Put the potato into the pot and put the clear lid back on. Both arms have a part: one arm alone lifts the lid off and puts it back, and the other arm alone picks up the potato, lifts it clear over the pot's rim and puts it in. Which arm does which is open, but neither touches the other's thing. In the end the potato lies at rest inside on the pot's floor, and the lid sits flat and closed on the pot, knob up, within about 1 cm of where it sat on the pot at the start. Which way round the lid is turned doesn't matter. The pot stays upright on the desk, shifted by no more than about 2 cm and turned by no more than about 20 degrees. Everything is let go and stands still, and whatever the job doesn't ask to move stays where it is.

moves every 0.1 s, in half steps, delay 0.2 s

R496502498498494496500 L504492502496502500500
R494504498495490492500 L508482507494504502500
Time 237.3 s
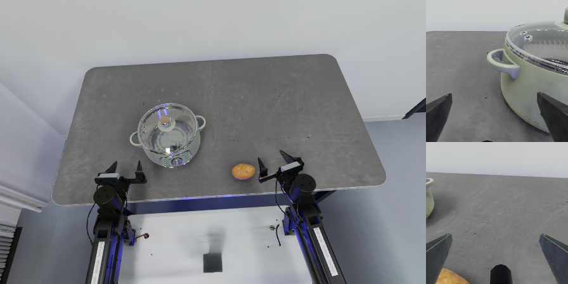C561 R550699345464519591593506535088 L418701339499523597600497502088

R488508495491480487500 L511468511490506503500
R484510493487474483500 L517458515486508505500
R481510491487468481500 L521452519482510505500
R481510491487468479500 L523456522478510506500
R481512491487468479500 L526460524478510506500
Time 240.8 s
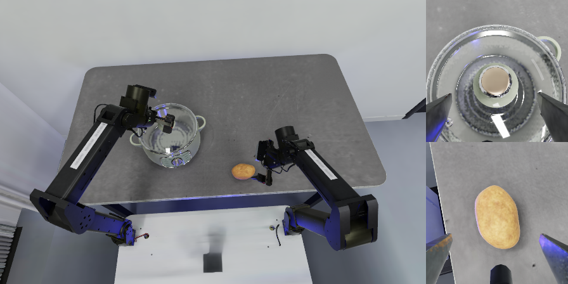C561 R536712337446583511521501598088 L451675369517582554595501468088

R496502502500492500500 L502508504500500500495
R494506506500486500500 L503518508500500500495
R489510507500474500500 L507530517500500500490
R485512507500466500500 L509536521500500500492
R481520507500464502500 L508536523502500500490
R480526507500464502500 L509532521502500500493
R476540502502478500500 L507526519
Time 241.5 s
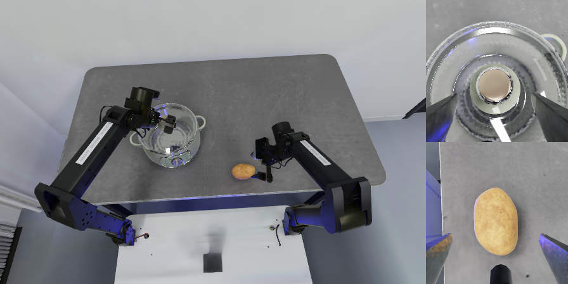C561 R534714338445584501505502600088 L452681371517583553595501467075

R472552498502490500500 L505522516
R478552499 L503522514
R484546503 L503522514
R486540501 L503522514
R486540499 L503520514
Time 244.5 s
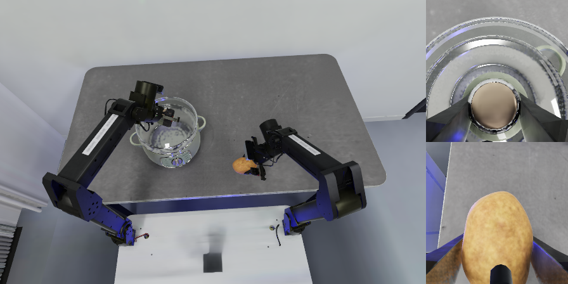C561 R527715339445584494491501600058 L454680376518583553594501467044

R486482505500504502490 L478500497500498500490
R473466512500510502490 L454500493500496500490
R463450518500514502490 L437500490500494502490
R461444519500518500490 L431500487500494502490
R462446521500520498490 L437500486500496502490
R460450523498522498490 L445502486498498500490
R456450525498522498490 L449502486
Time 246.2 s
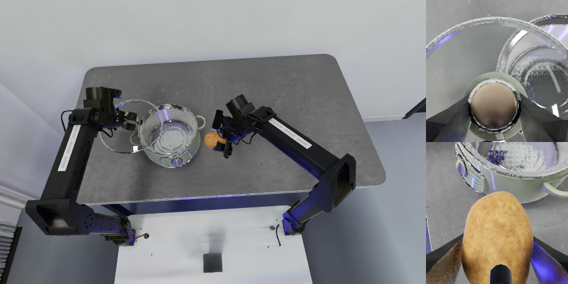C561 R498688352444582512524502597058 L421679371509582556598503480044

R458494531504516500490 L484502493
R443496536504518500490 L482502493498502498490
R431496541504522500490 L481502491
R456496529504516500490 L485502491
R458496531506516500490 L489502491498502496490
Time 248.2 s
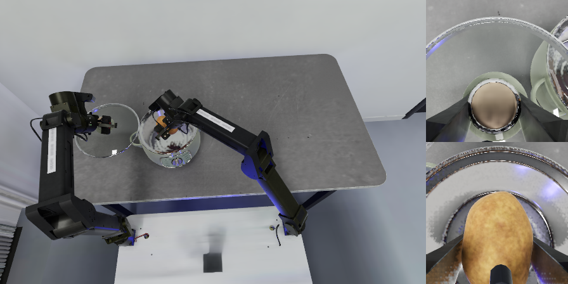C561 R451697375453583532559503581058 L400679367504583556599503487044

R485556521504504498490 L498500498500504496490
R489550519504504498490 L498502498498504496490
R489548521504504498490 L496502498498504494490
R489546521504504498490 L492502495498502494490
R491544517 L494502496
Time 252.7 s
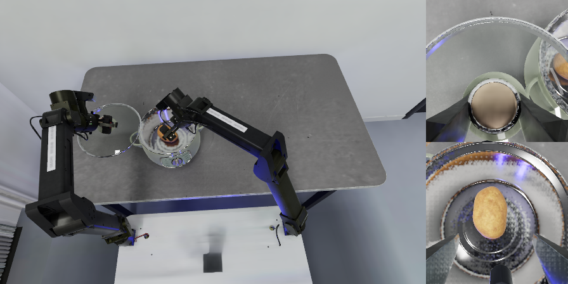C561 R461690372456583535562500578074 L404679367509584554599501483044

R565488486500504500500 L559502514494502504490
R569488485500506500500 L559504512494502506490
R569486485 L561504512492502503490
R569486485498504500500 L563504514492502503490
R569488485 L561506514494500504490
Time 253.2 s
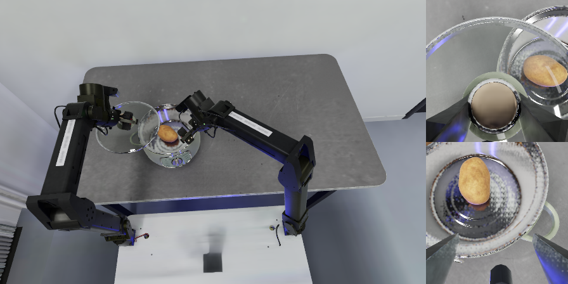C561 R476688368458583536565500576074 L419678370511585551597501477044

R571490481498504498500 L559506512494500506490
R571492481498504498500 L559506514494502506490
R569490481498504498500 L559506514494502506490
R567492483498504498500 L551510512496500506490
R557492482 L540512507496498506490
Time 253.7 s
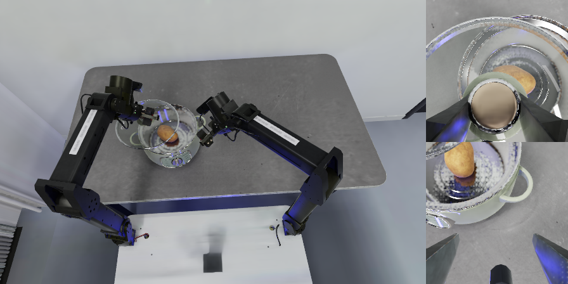C561 R494685363460584536567500574074 L437678374514588546595500470044

R547494485498502500500 L528512508496498506490
R537496488 L520510507498498506490
R531498492498502500500 L512510507498496506490
R524496494 L508512505500496506490
R520496493 L502514502500496506490
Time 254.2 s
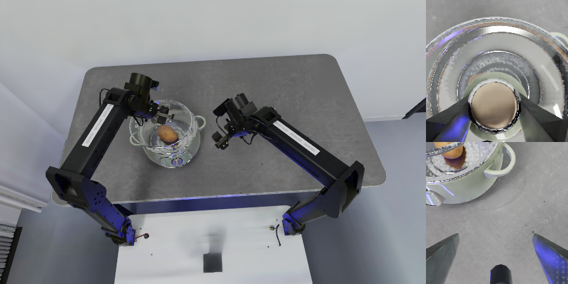C561 R507683359462585537569500572074 L449680375517589542594499466044

R518496495 L500514502500496506490
R516498495 L500514504500494506490
R514498495500502500500 L500514504502494506490
R514498495 L500516504502496506490
R514498499 L498514504502496506490
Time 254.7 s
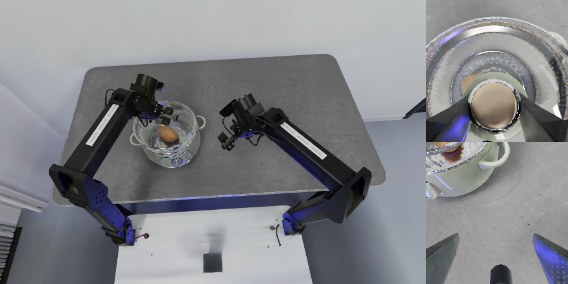C561 R512682358462585536570500571074 L453682375516590541594499465044

R510498501 L494508506502494504490
L490504505502494504490
L490504505502494506490
L490504505502496506490
L488504505502496506490
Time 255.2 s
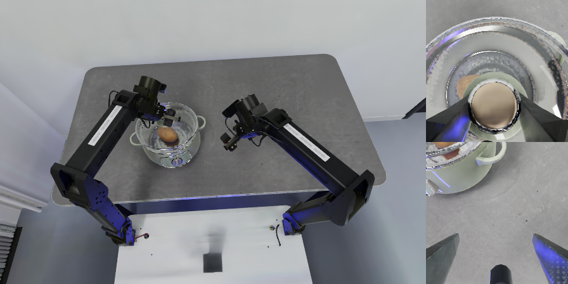C561 R514682357463585537570500571074 L454683375516590541594499465044

L492504503
L496504502
hold
hold
hold
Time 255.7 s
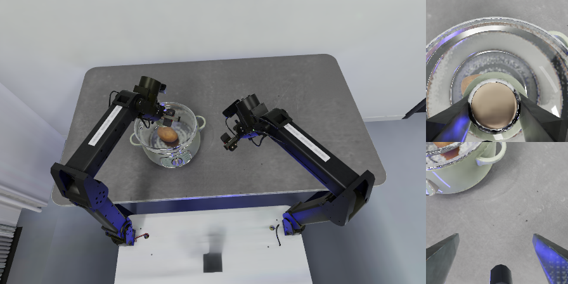C561 R514682357462585537570500571074 L453683375514590542594501467044

L498508500
L498514500
L500514500
L500510502
L501504508
L505500512
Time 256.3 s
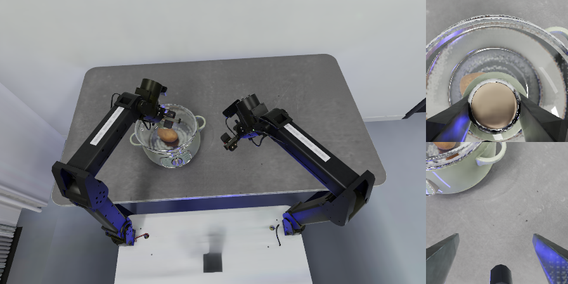C561 R514682357462585537570501571074 L453687375513590541594501467044

L507498515
L505496514
L505498512506500496490
L503504510510500495490
L503506508514500495490
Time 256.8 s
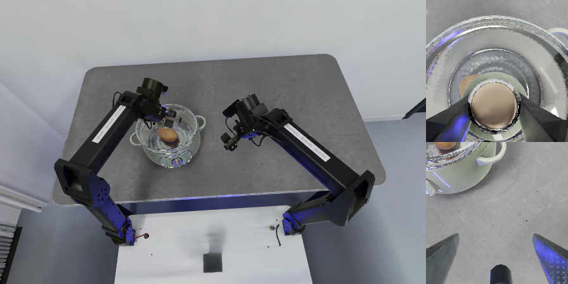C561 R514682357462585537570501571074 L453687376513591540594501467044

L506504506514500495490
L503506508514500495490
L501506508514500495490
L502506506514500495490
L500508504514500497490
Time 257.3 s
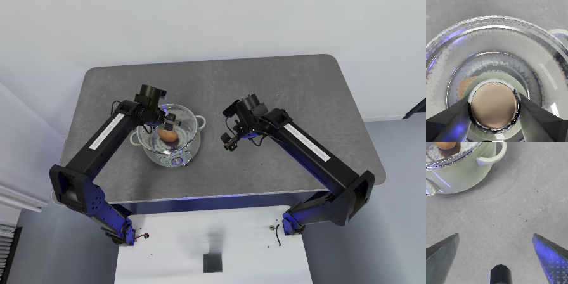C561 R514682357462585537570501571074 L453689376516587547595501467044

L500506504510502499490
L498506500
L498506498
L498506498
L498506498
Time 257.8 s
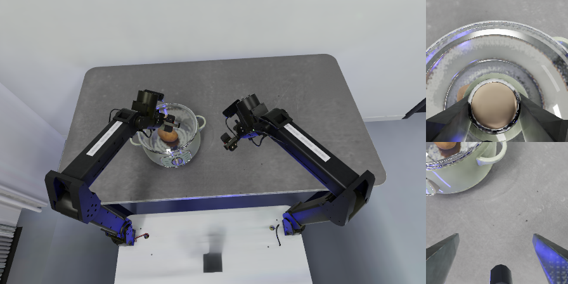C561 R514682357462585537570501571074 L453690376519582554595499468044

L498504498
L498504498
L498506498
L498506498
L498504498
L498504498
L498504496
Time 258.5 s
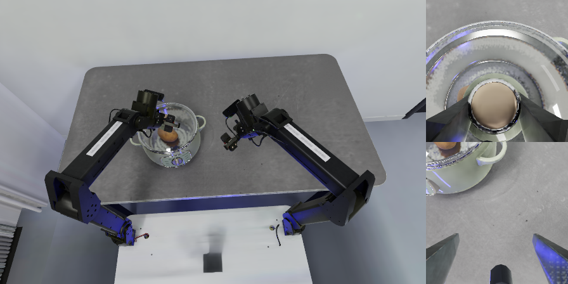C561 R514682357462585537570501571074 L453690377519582554594500467043

L498504496
L498504498
L498504498
L498504498
L498504498
L498504498
L498504498
L498504498
hold
L498502498
hold
L498504498
hold
L496488496492500505490
L497472492483500507490
L494460494480498507490
L500450500482496499490
L506458506493496491490
L511468511503494488490
L515474513507494484490
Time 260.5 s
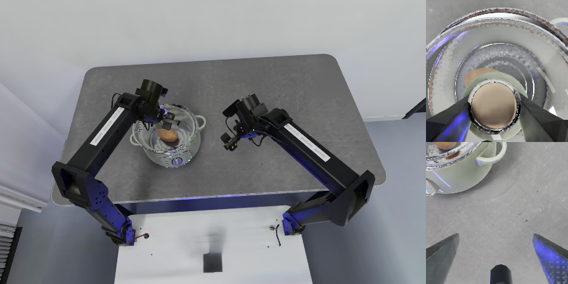C561 R514682357462585537570501571074 L451687374509591539593506464044

L515474517509494485490
L515474517509494485490
L515474515509494485490
L513476513509496487490
L509482509507498490490
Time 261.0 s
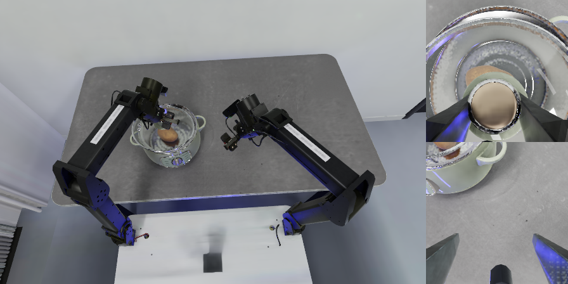C561 R514682357462585537570501571074 L451686374509592538593506465044

L504488506504498494490
L502494504
hold
hold
hold
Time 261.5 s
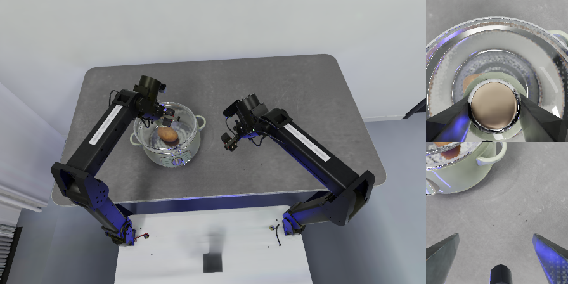C561 R514682357462585537570501571074 L453683376513590541594502467044

L500504502
L500510502
L500514502
L500518502
L502514506
L503508510
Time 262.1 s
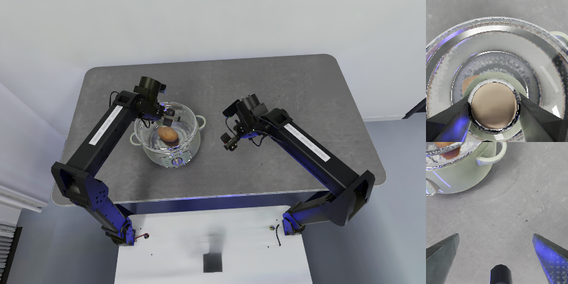C561 R514682357462585537570501571074 L453685376514590542594501467044

L505508514
L505506514
L501508508502502500490
L500510502506502498490
L498514496508502497490
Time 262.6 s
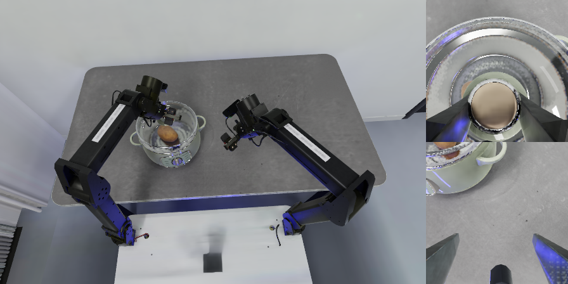C561 R514682357462585537570501571074 L454686378514589543594501467043

L498512494508502497490
L498512496508502497490
L500514496510502499490
L498514496510500499490
L496514496510500499490
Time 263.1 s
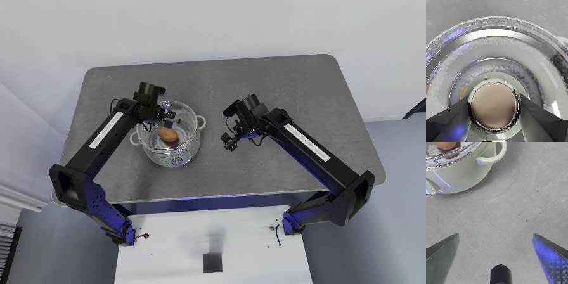C561 R514682357462585537570501571074 L453688378516586549594501467044

L498512496
L500508498
L498508500
L498508500
L500508498
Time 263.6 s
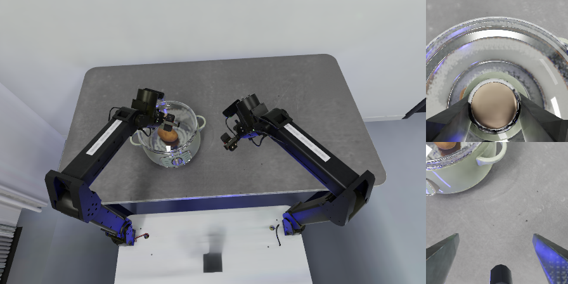C561 R514682357462585537570501571074 L453689377518582554594501467044

L500508498
L498508498
L498506498
L500506498
L500504498
L500504498
L500504498
L500504498
L500504498
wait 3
L500490496490500501490
L498476494484500505490
L499466490480500507490
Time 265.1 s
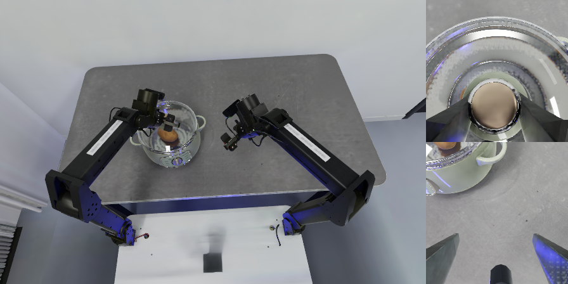C561 R514682357462585537570500571074 L453689377517582554594502467044

L499460490480500507490
L498468496492498505490
L498482498
L498490502
L498488506
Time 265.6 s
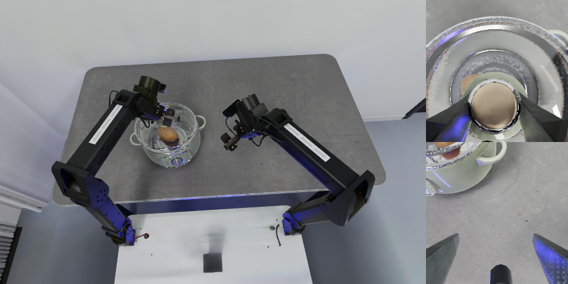C561 R514682357462585537570500571074 L453684376514590540594500466043

L498486506
L498486506
L498488506
L500488504
L500492504
L502494502
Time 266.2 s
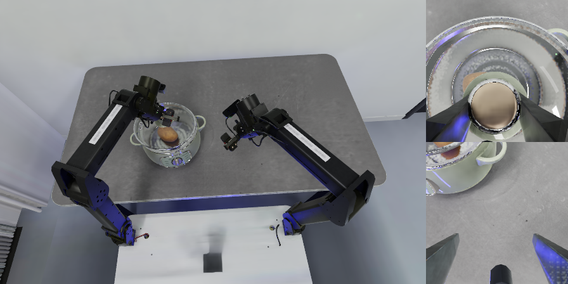C561 R514682357462585537570501571074 L452684376513590541594501467043

hold
hold
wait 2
L498508500
L496516500498500500490
L498520502
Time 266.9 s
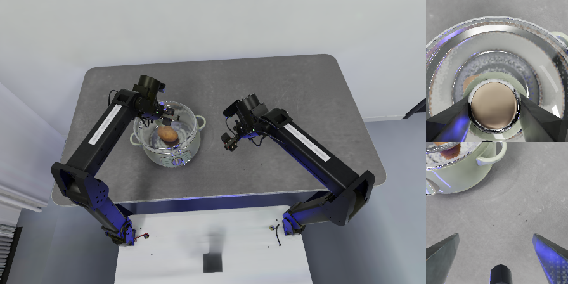C561 R514682357462585537570501571074 L452683376513590542594501467043

L500518502
L504514506
L505512510
L505510514
L505506514
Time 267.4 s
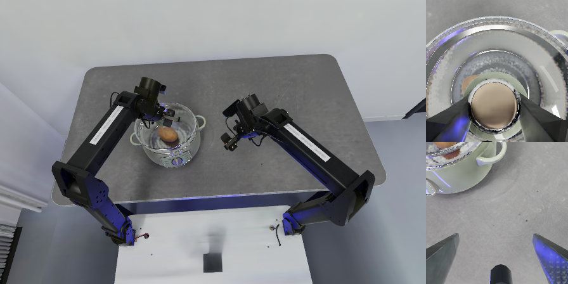C561 R514682357462585537570500571074 L453685376513590542594501467043

L503506508504502498490
L502510502506502496490
L502510500510502497490
L502508500512502497490
L500508500512502497490
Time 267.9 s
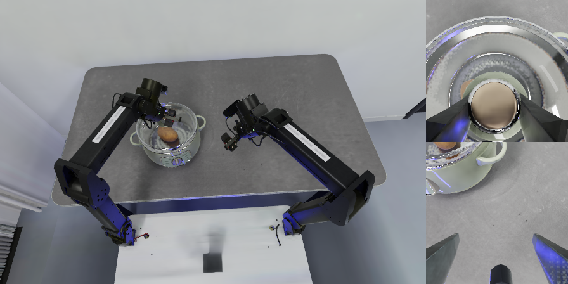C561 R514682357462585537570500571074 L453688378514590542594501467043

L500508500510502495490
L500508498510502495490
L500508496512502495490
L502504500508502497490
hold
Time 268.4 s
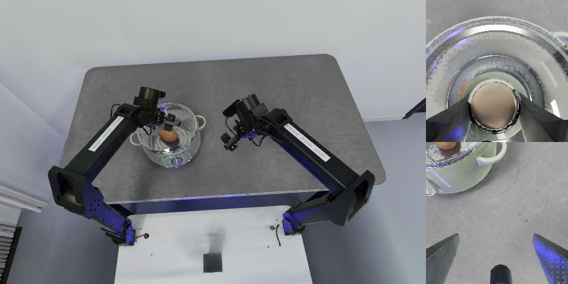C561 R514682357462585537570500571074 L453690376517585550594501467043

hold
hold
hold
hold
hold
hold
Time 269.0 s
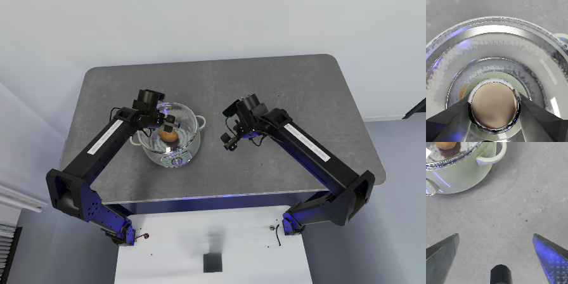C561 R514682357462585537570500571074 L453690376518583552594501467043

L500504500
L500506500
L500504500500500500527
L500502500500500500527
L498502498500500500522
L495518488492500503505
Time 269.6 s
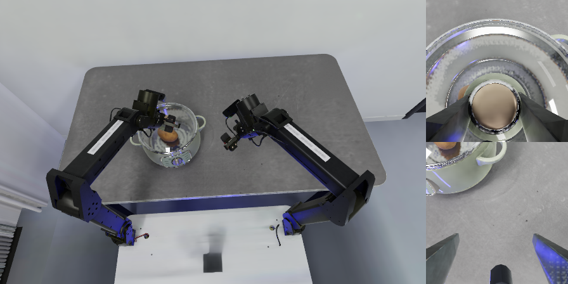C561 R514682357462585537570500571074 L453689378519582554594501466056

L495524484490500503500
L495520486490500503500
L497512492494500502500
L497486492
L497464490
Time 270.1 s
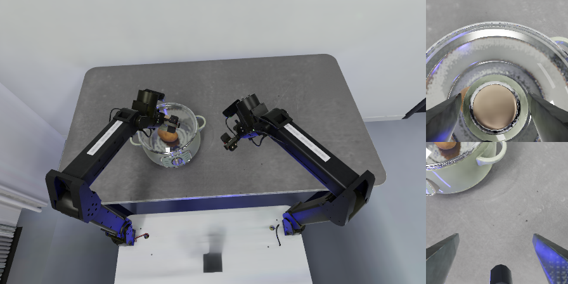C561 R514682357462585537570500571074 L453690377518582554594501466069

L493434481
L492418475
L492428475
L494448478
L495478486
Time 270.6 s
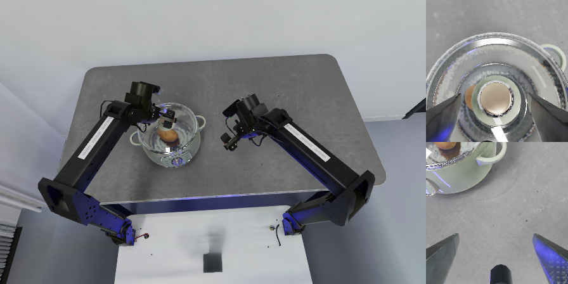C561 R514682357462585537570500571074 L452677375519582554594501466069

L499494492
L500502496
hold
hold
hold
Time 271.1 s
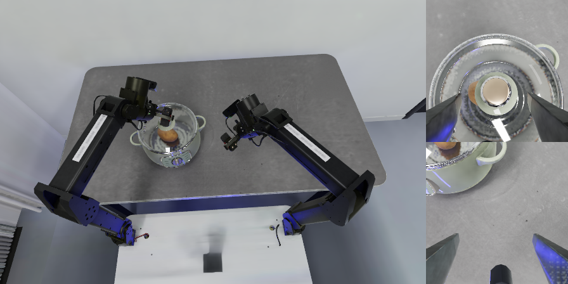C561 R514682357462585537570500571074 L451672372518583553594501466069

hold
hold
hold
hold
hold
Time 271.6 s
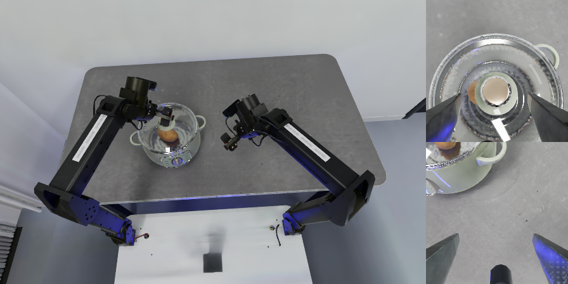C561 R514682357462585537570500571074 L451672372518583553594501466069

hold
hold
hold
hold
hold
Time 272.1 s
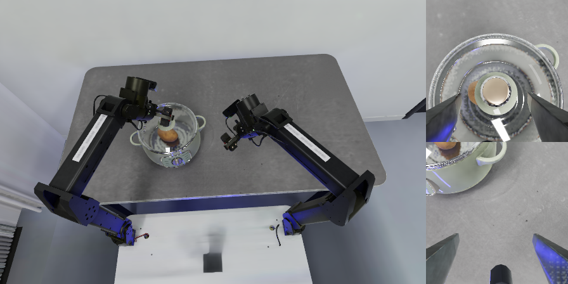C561 R514682357462585537570500571074 L451672372518583553594501466069

done
